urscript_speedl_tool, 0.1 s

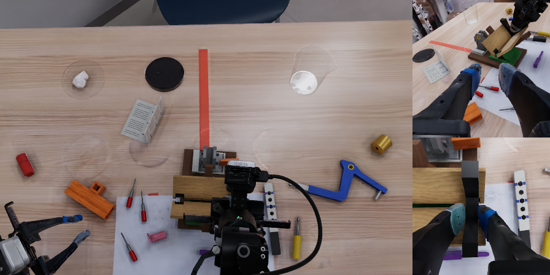R 50 738 141, 3 86 51, 100 1 -7, 13. L -192 663 90, 86 11 50, 49 14 -86, 18. Camera 814, 0 94 33, 100 0 0

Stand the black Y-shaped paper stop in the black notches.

speedl(in_tool([-0.006, -0.005, 0.002, 0.02, -0.03, -0.02]), a=5) # right
rq_move(179) # right
speedl(in_tool([0.000, 0.000, 0.000, 0.00, 0.00, 0.00]), a=5) # left
rq_move(203) # left
